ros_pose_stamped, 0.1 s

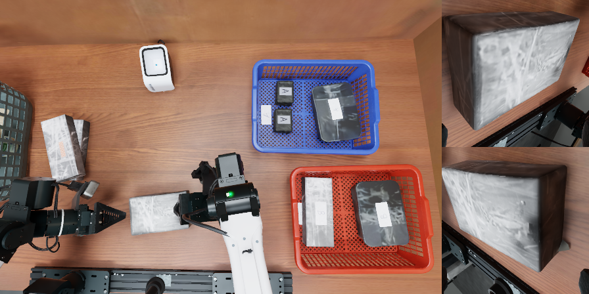R 221 -97 110, -19 65 -74, -2 -75 -66, 83. L 195 106 111, -4 -72 -70, 23 -69 69, 86. Camera 305 -196 699, 13 4 -99, 1 -100 -4
right_pose: {position: {x: 0.2208, y: -0.0969, z: 0.1103}, orientation: {x: -0.931, y: -0.024, z: 0.094, w: 0.351}}
right_gripper: {position: 0.0825}
left_pose: {position: {x: 0.1953, y: 0.1061, z: 0.1107}, orientation: {x: 0.916, y: 0.100, z: -0.064, w: 0.384}}
left_gripper: {position: 0.0863}

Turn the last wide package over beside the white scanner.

right_pose: {position: {x: 0.2211, y: -0.0904, z: 0.1088}, orientation: {x: -0.921, y: -0.022, z: 0.106, w: 0.375}}
right_gripper: {position: 0.0824}
left_pose: {position: {x: 0.1954, y: 0.1060, z: 0.1107}, orientation: {x: 0.916, y: 0.100, z: -0.064, w: 0.384}}
